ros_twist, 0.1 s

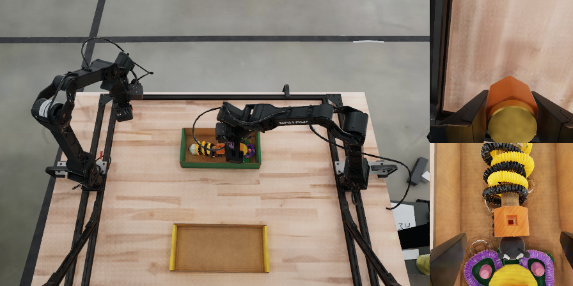R 129 -20 73, 1 42 -91, 100 -3 -1, 79. L 297 369 53, 0 0 -100, -98 -22 0, 34. Camera -301 6 1047, 41 1 -91, 0 -100 -1

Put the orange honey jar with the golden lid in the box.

right_twist: {linear: {x: 0.000, y: 0.000, z: 0.000}, angular: {x: 0.00, y: 0.00, z: 0.00}}
right_gripper: {position: 0.080}
left_twist: {linear: {x: 0.004, y: 0.001, z: 0.004}, angular: {x: 0.00, y: 0.00, z: 0.00}}
left_gripper: {position: 0.000}
